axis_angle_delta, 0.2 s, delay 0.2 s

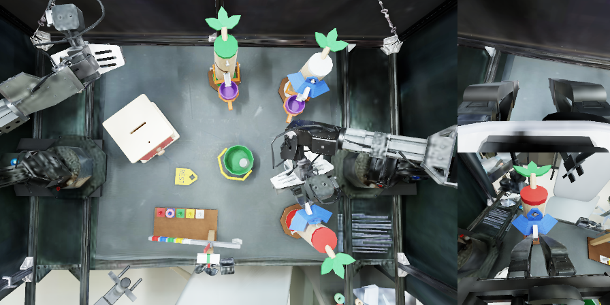R -97 -230 184, -83 -27 -48, -32 95 2, 9. L 296 306 204, 63 12 -77, 18 -98 -1, 34. Camera 2 -3 852, 6 -3 -100, 0 -100 3

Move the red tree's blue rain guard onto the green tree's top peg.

right position: 3.3 1.8 -0.5; rotation: -0.20 0.05 -0.98 5.3; gripper: 0.0
left position: 0.0 0.0 0.0; rotation: 0.26 0.34 0.90 0.1; gripper: 3.4
